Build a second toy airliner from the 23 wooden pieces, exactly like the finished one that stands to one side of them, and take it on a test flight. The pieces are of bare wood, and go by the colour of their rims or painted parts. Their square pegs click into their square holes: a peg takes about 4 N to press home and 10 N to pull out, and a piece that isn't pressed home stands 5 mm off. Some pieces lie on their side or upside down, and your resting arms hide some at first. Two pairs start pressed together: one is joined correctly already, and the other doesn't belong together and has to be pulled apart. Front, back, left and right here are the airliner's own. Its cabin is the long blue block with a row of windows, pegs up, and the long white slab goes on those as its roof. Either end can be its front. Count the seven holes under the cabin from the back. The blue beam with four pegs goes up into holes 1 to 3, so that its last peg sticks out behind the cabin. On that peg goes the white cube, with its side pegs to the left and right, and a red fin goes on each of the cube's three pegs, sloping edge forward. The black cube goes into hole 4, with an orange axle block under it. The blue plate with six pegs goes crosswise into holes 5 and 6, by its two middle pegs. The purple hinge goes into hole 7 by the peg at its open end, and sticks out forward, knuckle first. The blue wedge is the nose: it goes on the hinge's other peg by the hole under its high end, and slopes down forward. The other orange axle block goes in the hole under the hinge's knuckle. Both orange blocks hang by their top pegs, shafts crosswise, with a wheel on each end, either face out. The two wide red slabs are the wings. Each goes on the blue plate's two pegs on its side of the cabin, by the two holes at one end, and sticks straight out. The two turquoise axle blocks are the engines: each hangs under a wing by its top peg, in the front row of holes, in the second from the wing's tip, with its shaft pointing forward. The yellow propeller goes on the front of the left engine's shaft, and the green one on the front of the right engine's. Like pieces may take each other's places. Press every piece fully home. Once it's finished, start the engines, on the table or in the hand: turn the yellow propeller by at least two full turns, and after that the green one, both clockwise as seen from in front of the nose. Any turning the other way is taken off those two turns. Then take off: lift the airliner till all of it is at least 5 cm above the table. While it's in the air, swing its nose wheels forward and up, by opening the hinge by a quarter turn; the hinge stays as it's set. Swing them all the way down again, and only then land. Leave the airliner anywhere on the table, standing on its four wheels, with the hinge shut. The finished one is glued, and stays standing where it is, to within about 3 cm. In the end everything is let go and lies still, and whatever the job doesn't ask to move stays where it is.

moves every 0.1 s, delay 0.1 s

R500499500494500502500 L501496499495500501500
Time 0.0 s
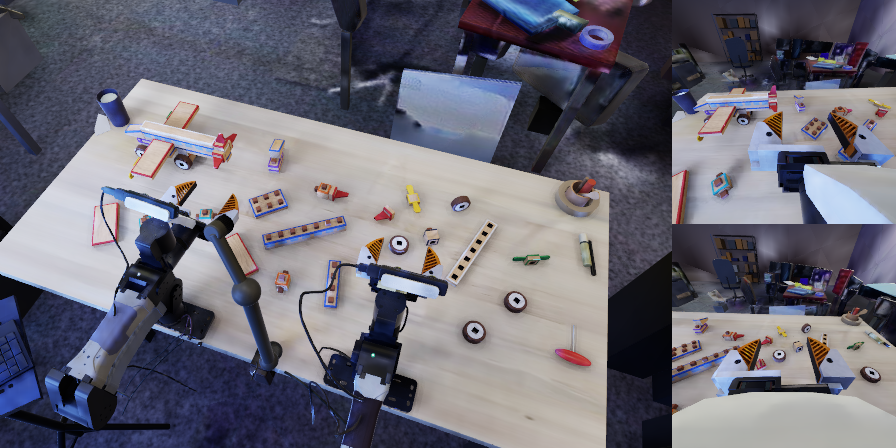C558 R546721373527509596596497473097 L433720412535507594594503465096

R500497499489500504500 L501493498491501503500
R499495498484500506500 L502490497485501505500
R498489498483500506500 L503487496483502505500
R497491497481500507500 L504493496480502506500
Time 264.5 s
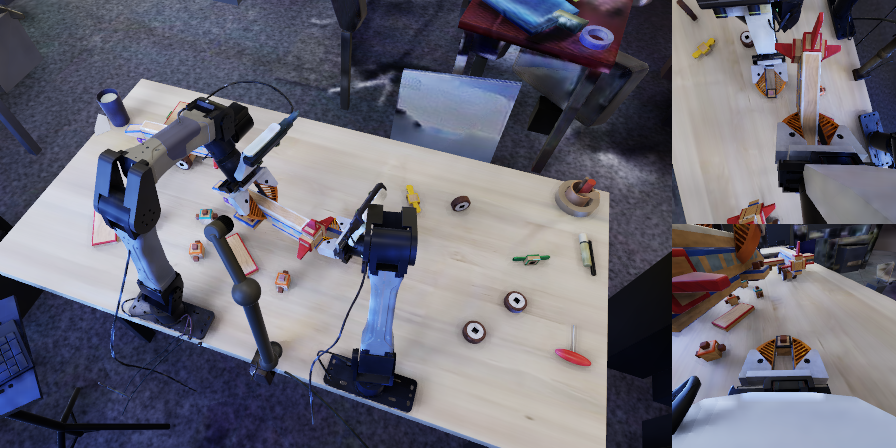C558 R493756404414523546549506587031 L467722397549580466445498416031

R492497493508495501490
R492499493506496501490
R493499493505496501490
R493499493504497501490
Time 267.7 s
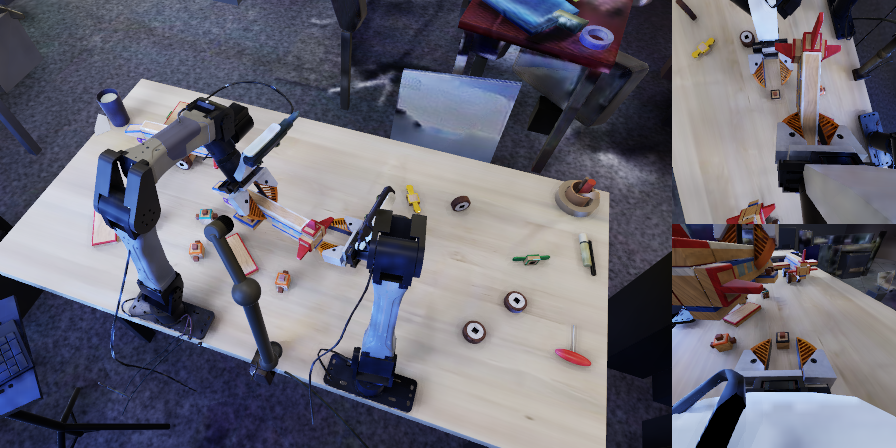C558 R498751398413523544546504589051 L467723397549580466445497416031

R503500479474508492500
R499499473474507490500
R496498469474506489500
R493499464477504488500
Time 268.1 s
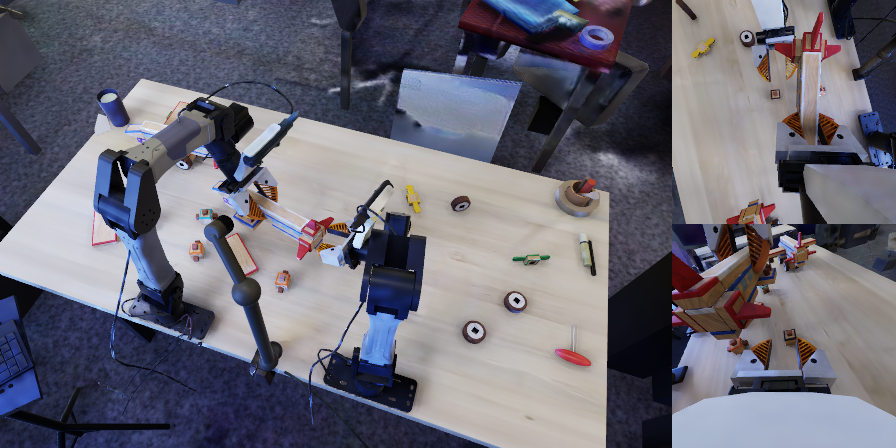C558 R498747392418537543552517584051 L467723397549580466445497416031

R493499462479504488500
R494500461482503488500
R494501460484502488500
R493504458487501488500 L501498509500495500490
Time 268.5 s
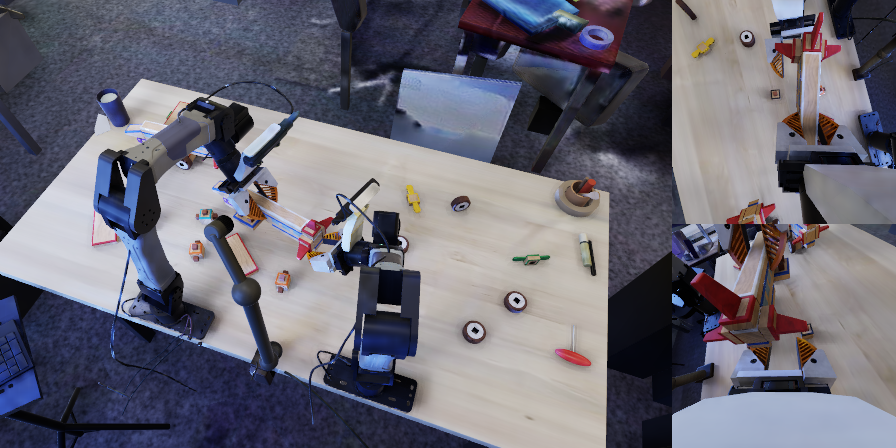C558 R494743382423551538554522581051 L467723397549580466445497416031

R492506456489500489500 L502497517500490501490
R490509457494498489500 L506497525500484502490
R489510460498497490500 L510498533500480503490
R487515466505495492500 L519501533500480504490
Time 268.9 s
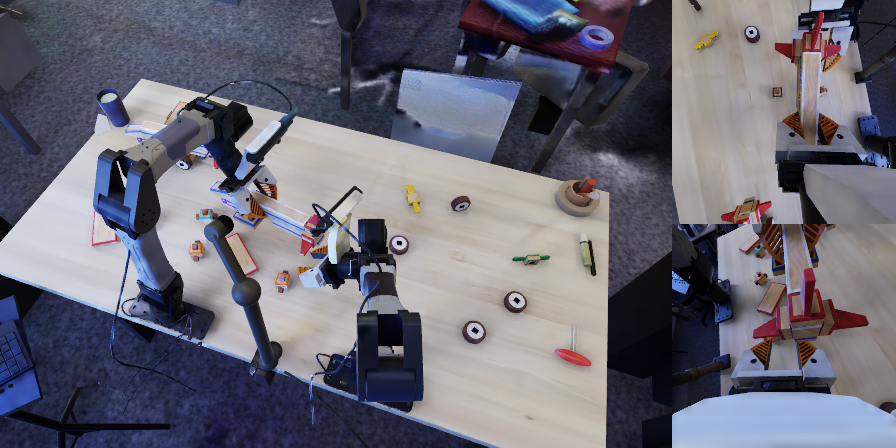C558 R489742370426559532552520583051 L467723399550581468452495412031

R486518472510494493500 L527504531499481505490
R488526483512495495500 L532508520499487505490
R490528494514496497500 L537510510500493504490
R496518506511499499500 L537511503502498503490
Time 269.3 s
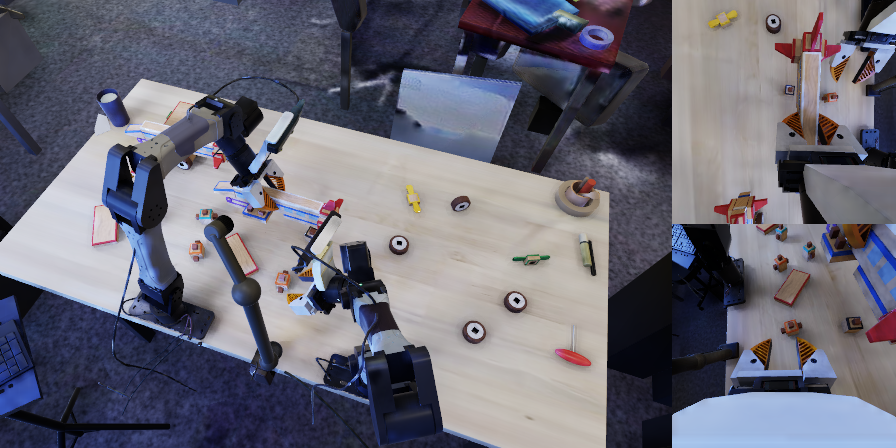C558 R483749358426561528543511589051 L473726405549583473466490406031

R500505512509502500500 L536512501504500502490
R500492517509503500500 L534514502507503500490
R501492513507502500500 L533516502508505499490
R502496509504502499500 L524512505507503499490
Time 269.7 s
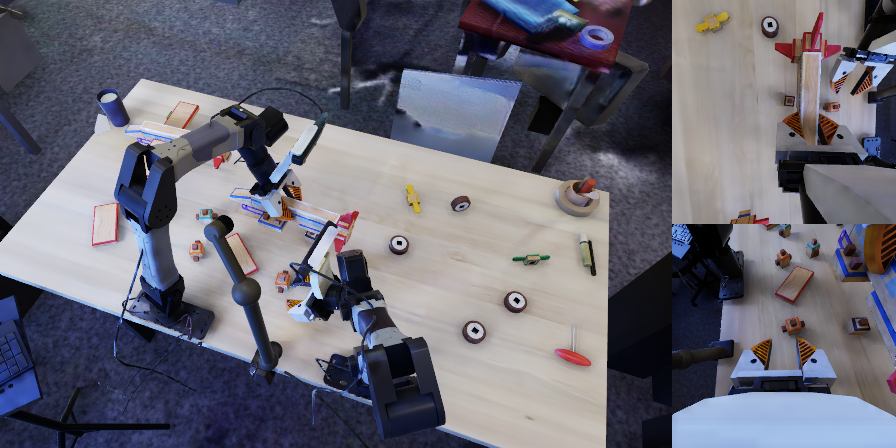C558 R482752358426560531542506590051 L483730401545585472463489408031

R502498507503502499500 L520517506508503499490
R502498506 L517519508508503498490
R502499504 L517520509509503498490
R501499502 L516514509508503497490
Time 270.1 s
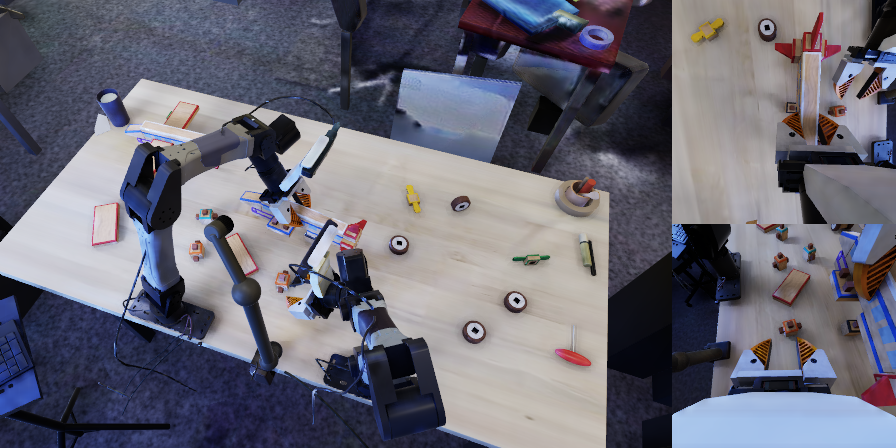C558 R483752359427559533543503590051 L487735399543586473459492409031

L514512511507501497490
L511512512506501497490
L510512511505500497490
L509513510505500498490
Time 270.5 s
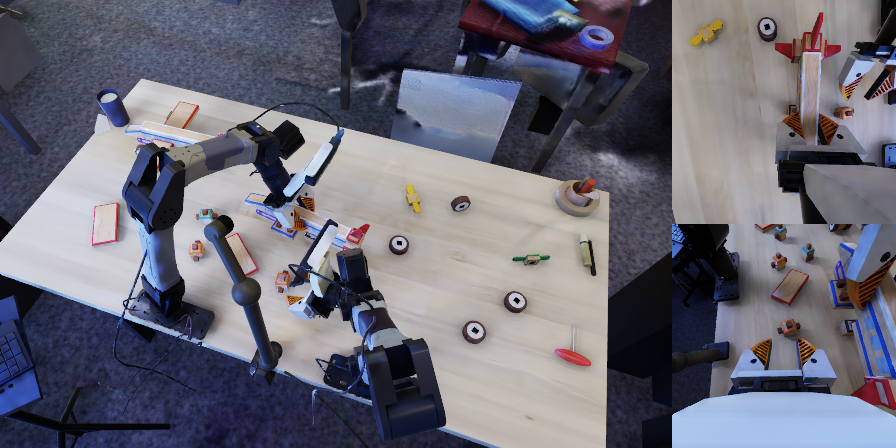C558 R483752360427559534544502590051 L489738400543587475458496410031

L509512509505500498490
L509511510505501498490
L510511509505501497490
L509508509504501497490
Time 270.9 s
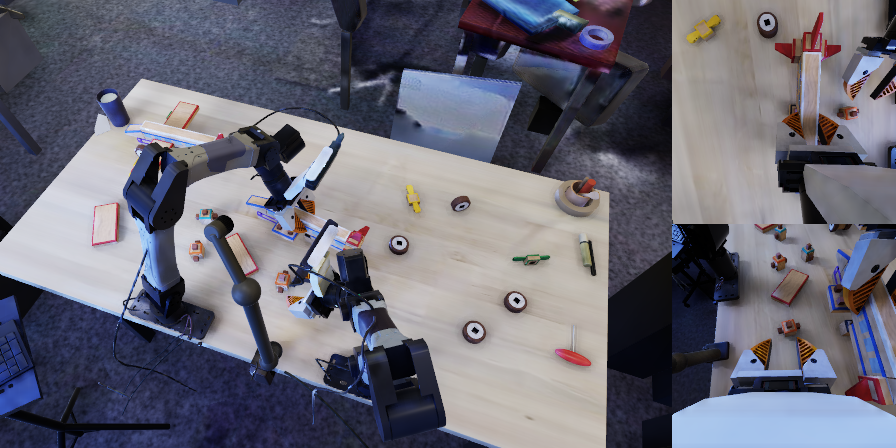C558 R483752360427559534544502590051 L489742400543587476458497410031

L509506508504500498490
L509503508504500498490
L509502508504500498490
L508502508504501498490
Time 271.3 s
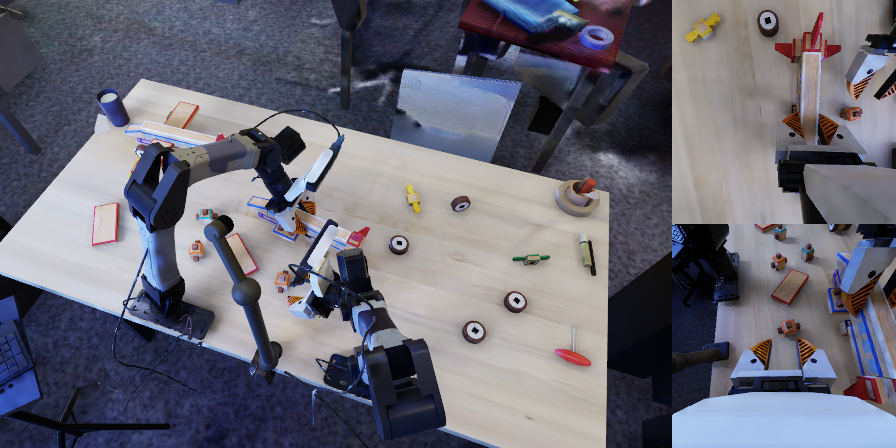C558 R483752360427559534544502590051 L489743400544587477457497410031

L507502507503500498490
L506501507503500498490
L505500505
L503499503
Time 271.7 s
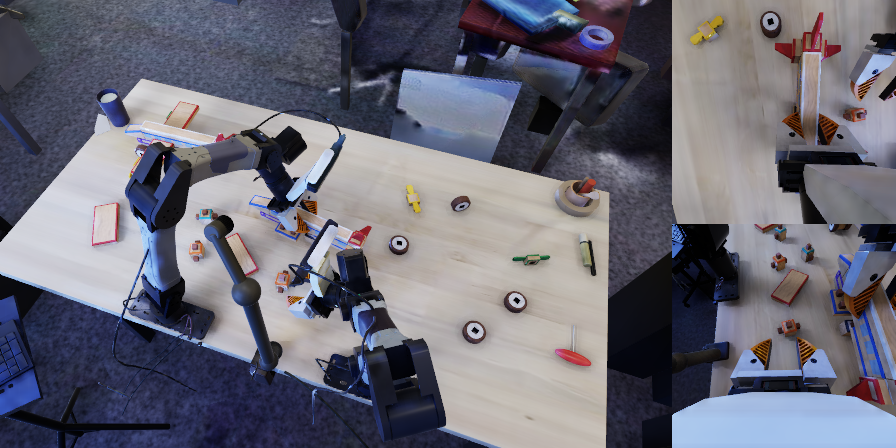C558 R483752360427559534544502590051 L490744402545587479457500410031

L502500501
hold
hold
hold
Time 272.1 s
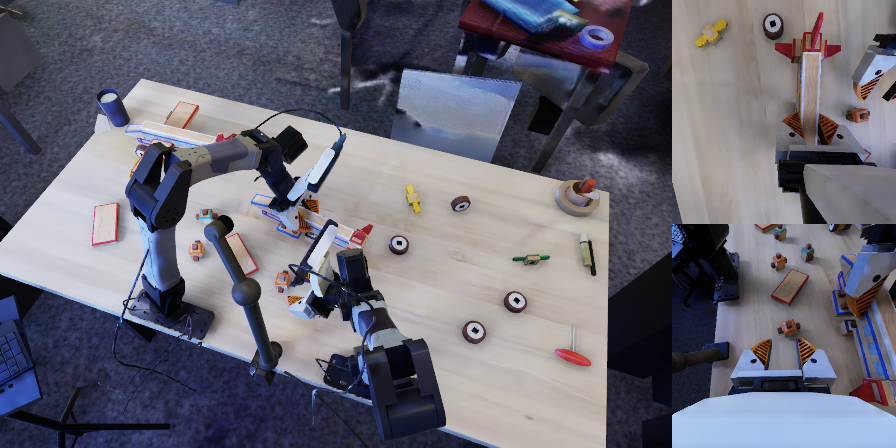C558 R483752360427559534544502590051 L491743402545587480457501410031

hold
L500502499
L500503497499500501490
L500503497
L500503497
L499502499
hold
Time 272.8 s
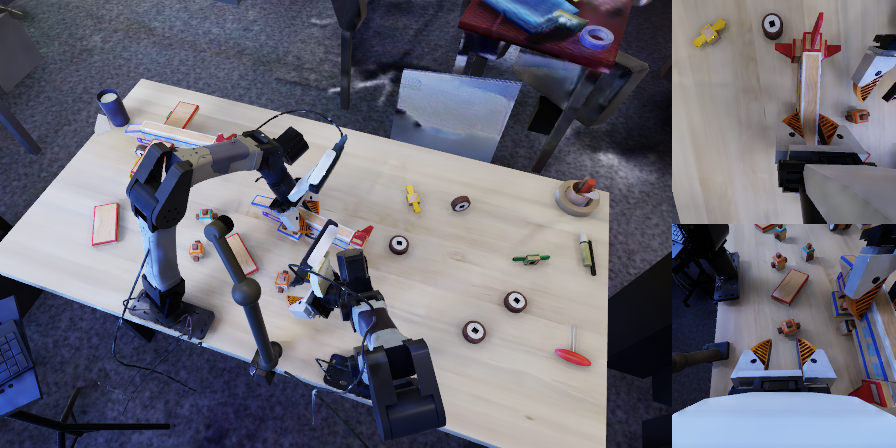C558 R483752360427559534544502590051 L491744402545587479457501410031

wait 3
L499504499499500501490
L499507499498500501490
L499507499
L499507499498500502490
L499506499
L499504500
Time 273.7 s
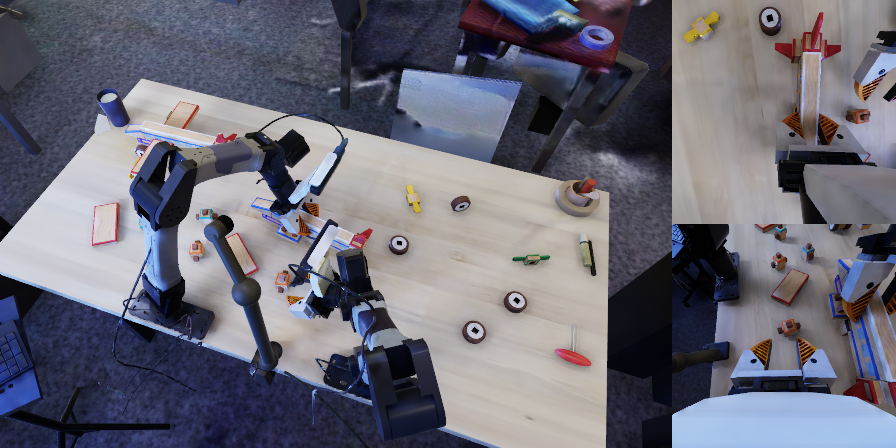C558 R483752360427559534544502590051 L491747401543587478457498410031

L499506499498500501490
L498508498497500502490
L498507498497500502490
L499506499500500500490
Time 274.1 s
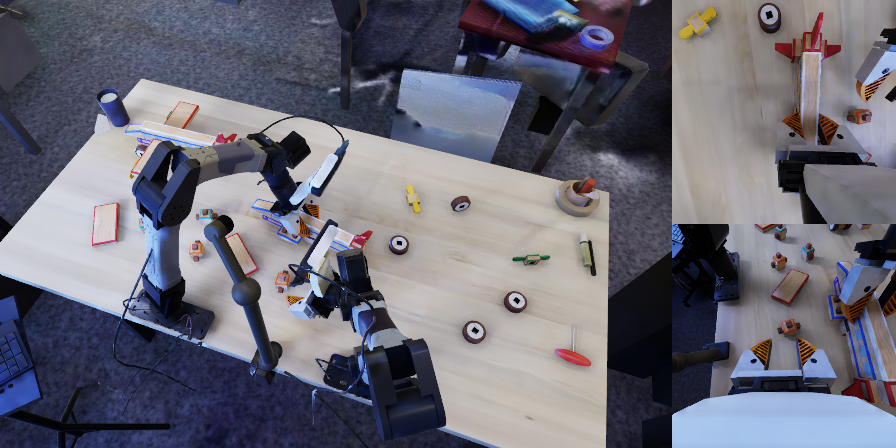C558 R483752360427559534544502590051 L491748401543587477457497410031

L500507500501500498490
L498509500501500499490
L496509499501500501490
L494509499
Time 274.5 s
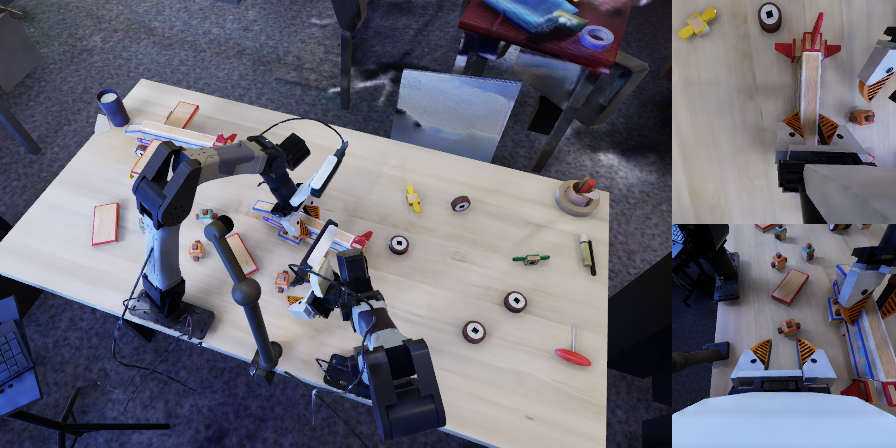C558 R483752360427559534544502590051 L491749401544587477457498410031

L492511499500499504490
L491513498500499505490
L490514498500499505490
L488517498499499507490
L500500500500500500490
